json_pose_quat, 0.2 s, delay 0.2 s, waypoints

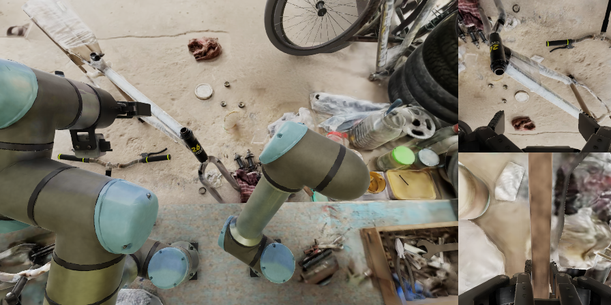R 470 -321 74, -1 0 -100, -54 84 0, 23. L 370 225 692, 49 -3 -87, 1 100 -3, 88. Camera 77 1 1135, 38 -4 -93, -4 -100 3
{"right": {"position": [0.470, -0.321, 0.074], "rotation": [0.003, 0.281, -0.960, -0.001], "gripper": 0.023}, "left": {"position": [0.370, 0.225, 0.692], "rotation": [0.254, 0.001, 0.967, -0.015], "gripper": 0.088}}

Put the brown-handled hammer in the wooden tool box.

{"right": {"position": [0.471, -0.322, 0.092], "rotation": [0.002, 0.280, -0.960, 0.000], "gripper": 0.000}, "left": {"position": [0.370, 0.225, 0.693]}}
